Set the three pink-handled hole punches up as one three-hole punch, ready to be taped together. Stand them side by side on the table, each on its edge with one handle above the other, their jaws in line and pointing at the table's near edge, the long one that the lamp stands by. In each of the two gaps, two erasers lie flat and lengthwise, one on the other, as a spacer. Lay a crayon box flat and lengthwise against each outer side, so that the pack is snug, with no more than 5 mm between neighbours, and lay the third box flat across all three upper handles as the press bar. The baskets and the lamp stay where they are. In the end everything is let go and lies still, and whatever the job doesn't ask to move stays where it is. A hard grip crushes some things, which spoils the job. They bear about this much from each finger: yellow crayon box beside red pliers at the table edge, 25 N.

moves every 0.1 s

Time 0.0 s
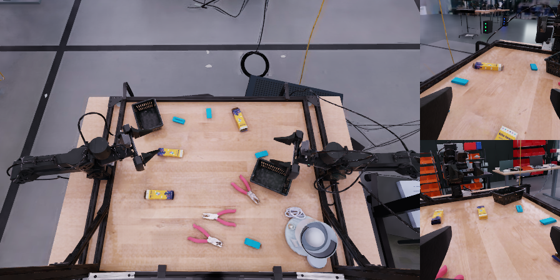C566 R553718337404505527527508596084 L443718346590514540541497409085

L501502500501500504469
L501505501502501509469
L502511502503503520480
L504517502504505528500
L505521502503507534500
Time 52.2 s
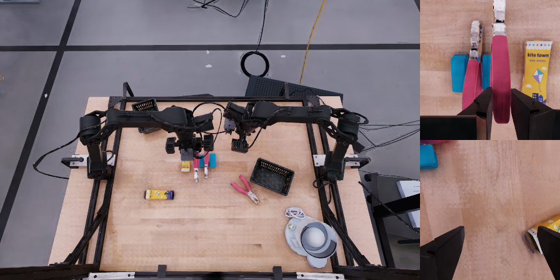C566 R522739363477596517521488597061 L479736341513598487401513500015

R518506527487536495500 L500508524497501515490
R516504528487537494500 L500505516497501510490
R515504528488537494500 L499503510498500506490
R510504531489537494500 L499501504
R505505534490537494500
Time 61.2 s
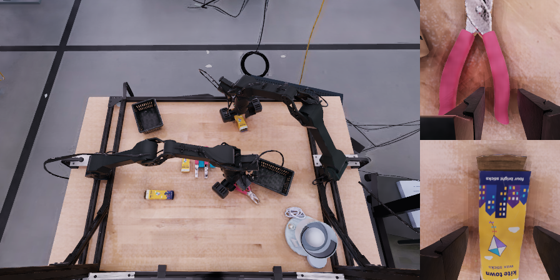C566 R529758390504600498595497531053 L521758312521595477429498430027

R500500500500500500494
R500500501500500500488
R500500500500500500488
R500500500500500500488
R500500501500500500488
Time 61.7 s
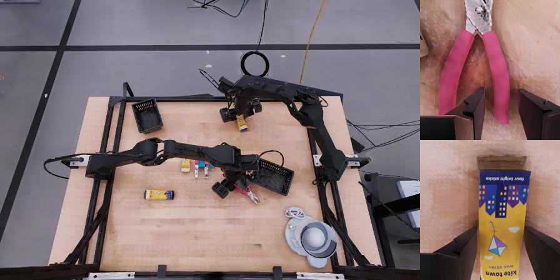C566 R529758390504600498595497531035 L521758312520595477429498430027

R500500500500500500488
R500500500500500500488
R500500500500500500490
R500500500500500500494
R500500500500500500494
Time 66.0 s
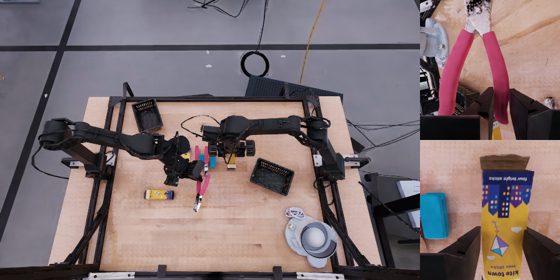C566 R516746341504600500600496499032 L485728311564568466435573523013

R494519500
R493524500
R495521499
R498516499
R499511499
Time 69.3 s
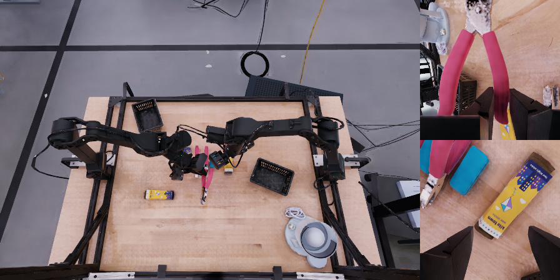C566 R514740336488599498576510564046 L489735318570563466439577517013

R500489490506461509500
R500490490507461510500
R500491490508461510500
R498490490509462510500
R497489490510462510500
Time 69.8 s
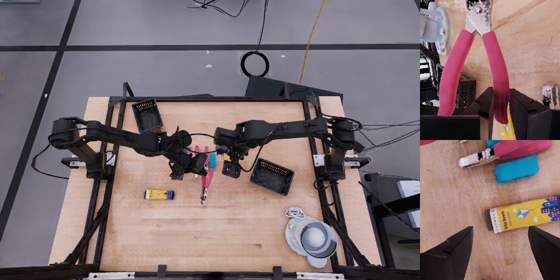C566 R513735331473596496517508598046 L489735318570563466439577517013

R496489490511462511500
R495490491511462511500
R494489491513463511500
R493488490514463511500
R492488490515464512500
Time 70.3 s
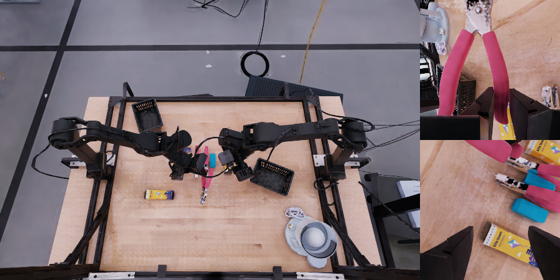C566 R510730326459591492454487588046 L489735318570563466439577517013

R491487490515465512500
R490487490517465513500
R490487490518465513500
R491487490519466513500
R491485490519467513500
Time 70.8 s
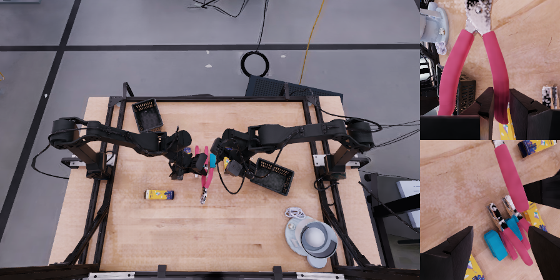C566 R505723322446583487420454538046 L489735318570563466439577517013

R492486491517471512500
R494488492515476510500
R496492494510484507500
R498496497507490505500
R499498499503496502500
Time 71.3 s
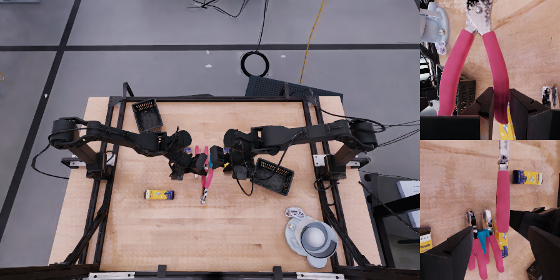C566 R503719319440578483421439502046 L489735318570563466439577517013

hold
hold
hold
hold
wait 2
R494505499499501500488
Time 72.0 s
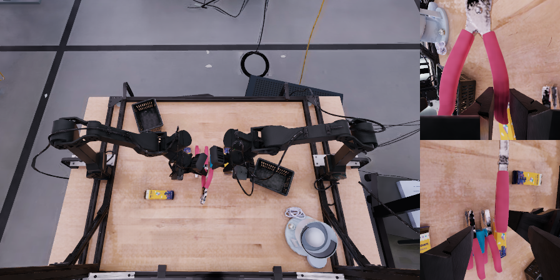C566 R502719318440578483421439501044 L489735318570563466439577517013

R488512496498502500488
R485514496499502501492
R486514497
R490511498
R493509498
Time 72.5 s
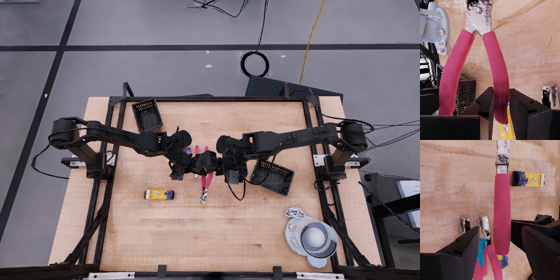C566 R496726317439577484421438504034 L489735318570563466439577517013

R495506498
R496504499
R498501500
hold
hold
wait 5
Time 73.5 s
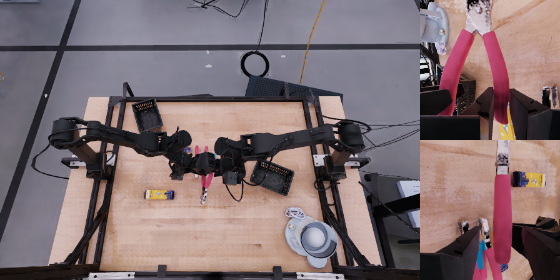C566 R495727316439577484421438504034 L489735318570563466438577517013

R500500500499500500466
R500500500499500500466
R500500499500500500478
R500499500500500500486
R500500500500500500486
R500500500500500500486
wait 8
L500500501500500499516
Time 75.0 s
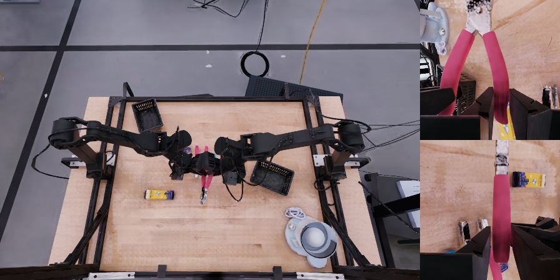C566 R495727316439577483421438504015 L489735318570563466439577517013

L500500500500500500516
L500500500500500500514
hold
hold
hold
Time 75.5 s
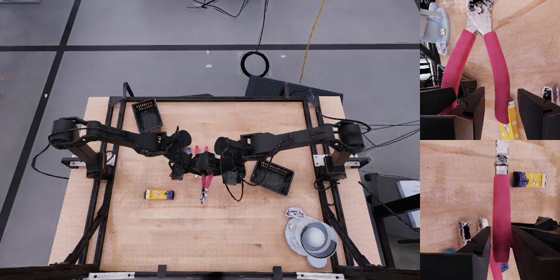C566 R495727316439577483421438504015 L489735318570563466439577517027

hold
L495495501
L490490502
R498501503500500497490 L477486506497496503500
R497502506501500495490 L467484509494491506500
R497504514502500488490 L470497513488482512500
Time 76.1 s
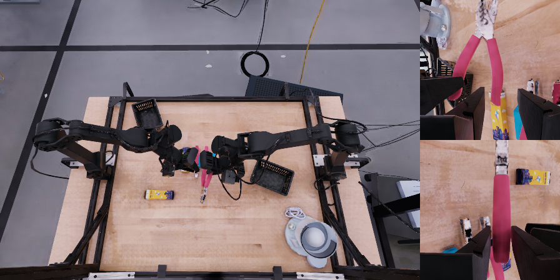C566 R494728318443581484418443504015 L480729321569565468434574507027

R497506520502500482490 L478510516483476516500
R502506525502500478490 L484517517482472517500
R506505526501500476490 L486519517482471517500
R513505528500499476490 L487520516483471516500
R518506531499499476490 L487520516483470515500
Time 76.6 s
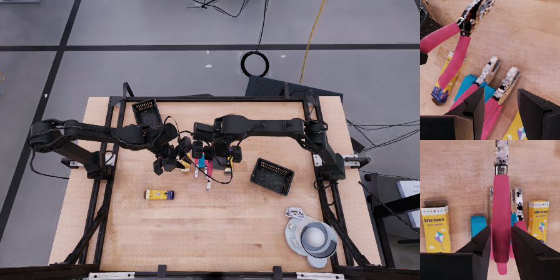C566 R497731331479597486402479502015 L472737329562576480426548452027

R517510533498499482490 L486520516484469515500
R515513535498499487490 L485520516485469515500
R509514531499500493490 L485519514485469513500
R508513526499500495490 L484519515486468512500
R505509518 L483517514487467512500
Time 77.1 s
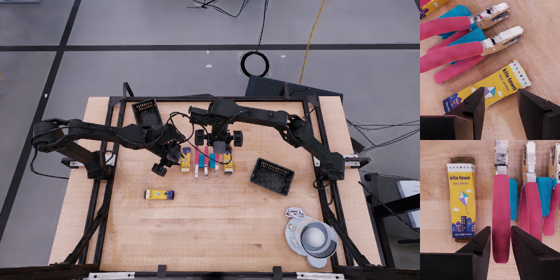C566 R503737346496598483400496502015 L465746336551586492458517411027

R504506511 L482517514487467512500
R501502505 L483515511489471510500
L486512511492474508500
L491508506495483505500
L494505504497489503500
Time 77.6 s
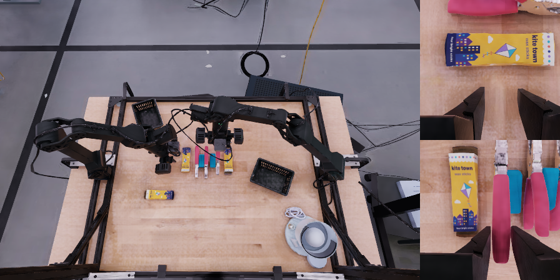C566 R503738348496598483400497502015 L458752341541591500499500400027

L497503502499495502500
hold
hold
hold
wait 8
R501506498500500499490
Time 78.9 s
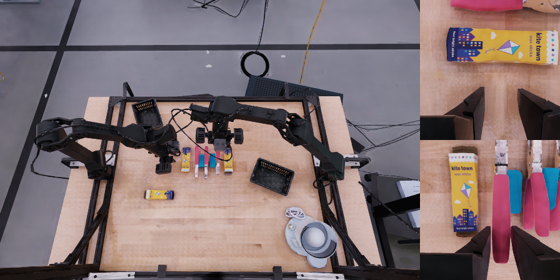C566 R504738348497598483400497502015 L457752341540592500502499400027

R503510496499500498490
R503515497
R501517498499500499490
R500515499
R500511500
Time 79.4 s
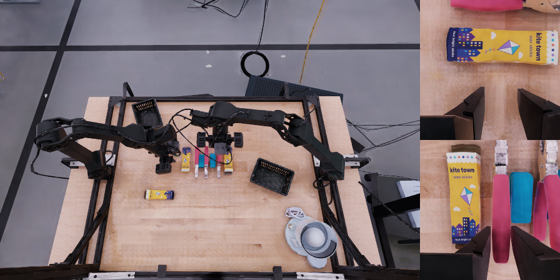C566 R505745347499598481400499502015 L457752341540592500502499400027

R500507500
R500505500
R498503500
R496502500
R494500501
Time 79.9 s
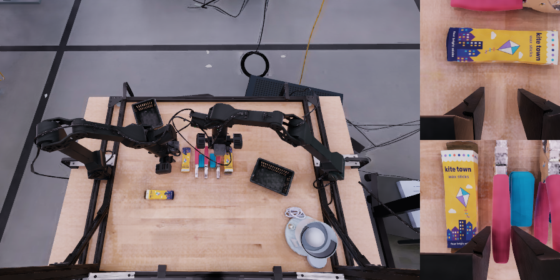C566 R503747347498598481400499501015 L457752341540592500502499400027

R494499501
R495500500
R495500500
R494499500
R495499500
